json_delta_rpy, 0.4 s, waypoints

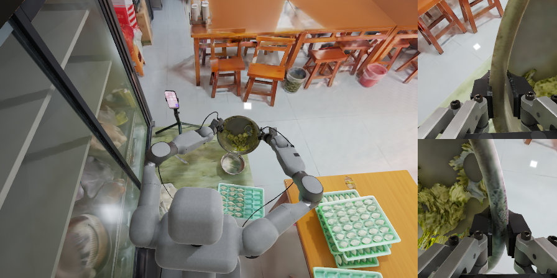R 752 -350 264, 67 20 -72, 32 -95 3, 14. L 805 -88 281, 72 -34 -61, -55 -82 -18, 14. Camera -116 -40 1495, 54 3 -84, 7 -100 1

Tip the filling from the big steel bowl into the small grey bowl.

{"right": {"position": {"x": -21.8, "y": 4.1, "z": 4.9}, "rotation": {"roll": -1.3, "pitch": -7.5, "yaw": -0.1}, "grip": 0.00}, "left": {"position": {"x": -24.4, "y": 5.2, "z": 3.9}, "rotation": {"roll": -1.8, "pitch": -7.7, "yaw": 0.3}, "grip": 0.00}}
